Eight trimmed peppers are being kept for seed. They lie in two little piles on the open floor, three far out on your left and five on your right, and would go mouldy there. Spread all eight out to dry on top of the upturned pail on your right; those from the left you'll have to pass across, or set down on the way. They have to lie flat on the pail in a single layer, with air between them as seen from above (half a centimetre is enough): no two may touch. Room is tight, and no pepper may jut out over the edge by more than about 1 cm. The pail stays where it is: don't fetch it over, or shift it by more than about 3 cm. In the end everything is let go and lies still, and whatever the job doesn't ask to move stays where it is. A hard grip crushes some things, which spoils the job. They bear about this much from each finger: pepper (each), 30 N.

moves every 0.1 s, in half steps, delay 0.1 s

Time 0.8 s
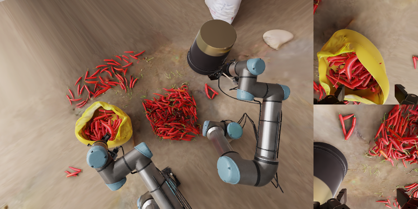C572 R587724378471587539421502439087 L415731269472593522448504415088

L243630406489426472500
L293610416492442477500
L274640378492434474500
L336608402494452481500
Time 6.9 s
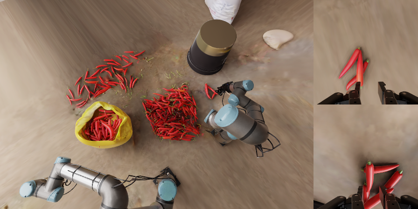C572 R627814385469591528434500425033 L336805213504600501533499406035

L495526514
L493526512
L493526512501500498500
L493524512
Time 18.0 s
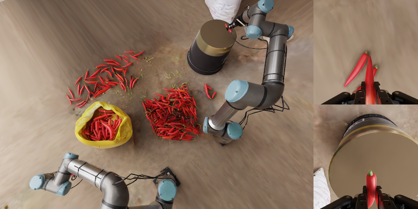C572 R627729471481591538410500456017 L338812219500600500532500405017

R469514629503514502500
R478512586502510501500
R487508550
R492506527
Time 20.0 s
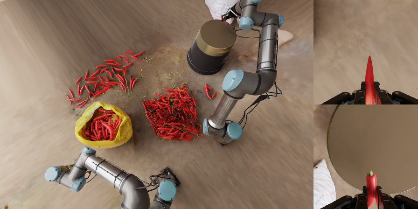C572 R622731491483590540407500462017 L368798230501600498496498400017

L704468510497566498500
L721480495497574498500
L720498482495574496500
L720510470495576496500
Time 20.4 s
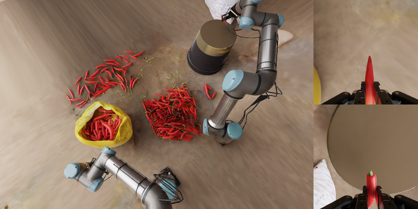C572 R622731490484590540407500462017 L395794231501600496466497406017

L699520464497570498500
L654522468497556498500
L601518475498538499500
L559512484498522499500
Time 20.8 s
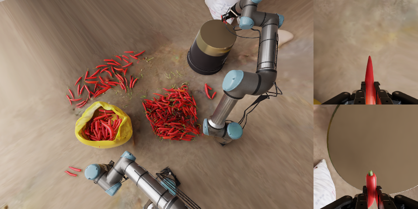C572 R622731490483590540407500462017 L419795228501600494440496420017

L530506493500512500500
L515504496
L507502498
hold
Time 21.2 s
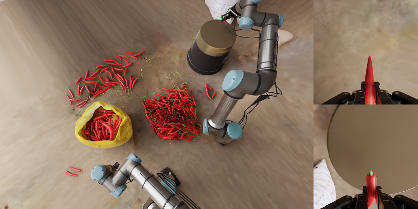C572 R622731490483590540407500462017 L425796227501600494435496424017

hold
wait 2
L502500507
L515504526500506500500
L535508554498512499500
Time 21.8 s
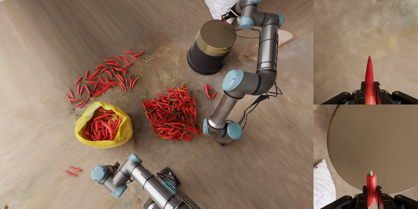C572 R622731490483590540407500462017 L425796227501600494434496425017

L561516585500520497500
L589522614500528497500
L619528634501536496500
L649534644501542496500
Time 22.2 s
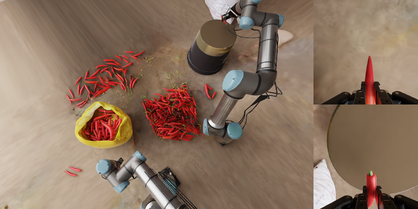C572 R622731490483590540407500462017 L431798236501600494429496430017

L675538646499548494500
L700542637499552494500
L715544620499556494500
L723546599496556495500
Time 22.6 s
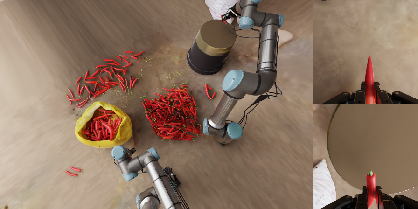C572 R622731490483590540407500462017 L451802253502600494416498445017

L724548575496556495500
L716546552495554496500
L701544528495550496500
L680540510497546498500
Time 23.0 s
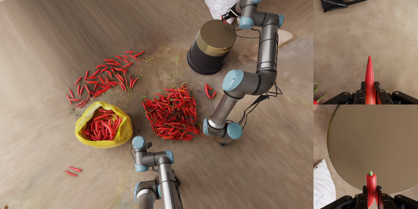C572 R622731490483590540407500462017 L478808264502600492406499466017

L654536498497540498500
L622530491497532498500
L587522490497524498500
L556514492498516499500
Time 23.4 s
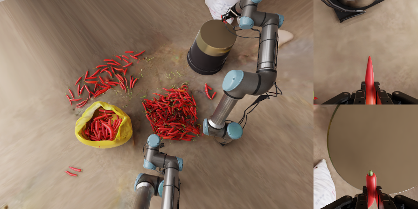C572 R622731490483590540407500462017 L497812265501600490401500483017

L532508494498508499500
L517504498
L508502499
L503500500
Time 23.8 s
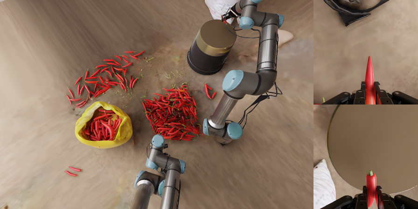C572 R622731490483590540407500462017 L502814264501599490401500488017

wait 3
R502510501 L500512500
R506520502500498500500 L500522500
R506532502 L500532500
R509540502 L500540500
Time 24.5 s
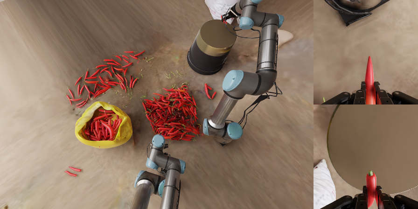C572 R622731491484590540407500462017 L502815264502599489401500488017

R506544502 L500544500
R504544501 L500544500
R503544500 L500546500
R501544498 L500546500
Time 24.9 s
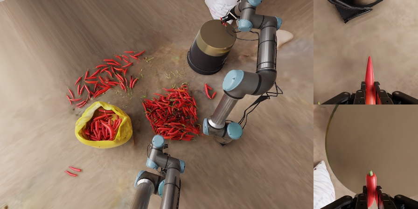C572 R623737491483590540408500462017 L502820264502599489401500488017

R501542498 L500546500
R500542500 L498544499
R500536500 L498540499
R500532500 L498534499
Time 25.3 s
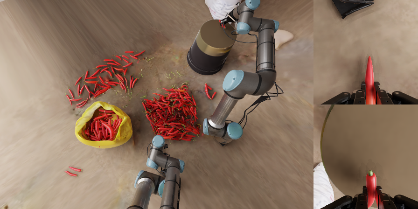C572 R624742491483590540408500461017 L502825264502599489401500488017

R498522499500498500508 L500524500500502500510
R498514499500498500508 L500516500500502500510
R498506499500498500508 L500508500500500500510
R500502500500500500508 L500504500502500501510
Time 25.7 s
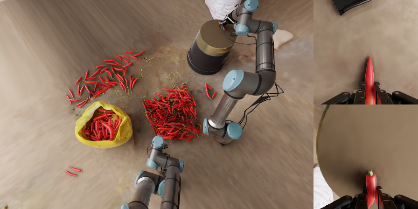C572 R623745491483590540408500461021 L502828264502599489401500488019

R500502500 L500502500502500501505
hold
hold
hold
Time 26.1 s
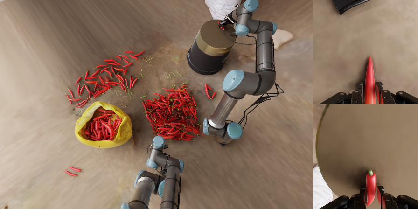C572 R623745491483590540408500461025 L503829264501599490401500488027

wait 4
R500488500 L500490500
R500478500 L500480500
R500468500 L500470500
R500462500 L500464500
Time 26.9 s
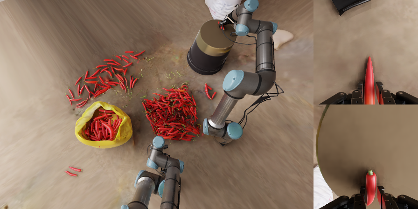C572 R623745491483590540408500461025 L502828264501599490401500488027

R500460500 L500460500
R500458500 L500460500
R500458500500500500507 L500458500498500499507
R500458500500500500507 L500458500498500499507
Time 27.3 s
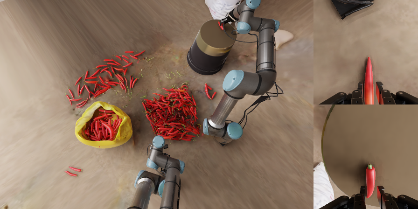C572 R623740491483590540408500461025 L502823264501599490401500488027

R500458500500500500507 L500458500500500500507
R500460500500500500507 L502458501500500500507
R500470500 L502468501
R500480500 L502478501
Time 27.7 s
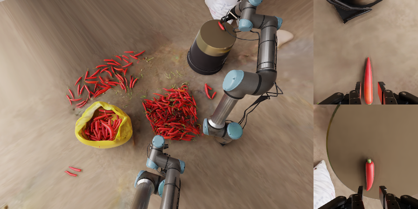C572 R623735491483590540408500461032 L502818264501599490401500488034

R500490500 L502486501
L500492500
L500496500
hold
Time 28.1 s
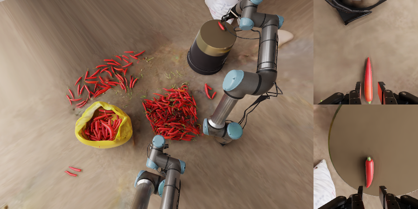C572 R623732491483590540408500461032 L502816264501599490401500488034

hold
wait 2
L496502502
L482496504500494500500
L460490507500488500500
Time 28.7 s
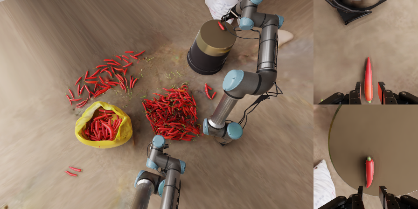C572 R623733491483590540408500461032 L502816264501599490401500488034

L432480511503480500500
L403472510503472500500
L372464504504464501500
L344456495504458501500
